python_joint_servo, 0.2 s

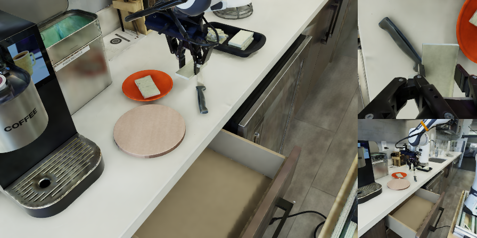R joints 23 10 -24 -124 6 135 82, 561 -7 284, 1 1 -100, 100 4 1, 45. Camera 108 590 790, 47 -56 -68, -79 -61 -5
arm.servo_j([0.402, 0.173, -0.425, -2.169, 0.107, 2.361, 1.428])
arm.gripper.move(0.045)

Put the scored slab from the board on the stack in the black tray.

arm.servo_j([0.300, 0.204, -0.477, -2.129, 0.116, 2.329, 1.258])
arm.gripper.move(0.006)
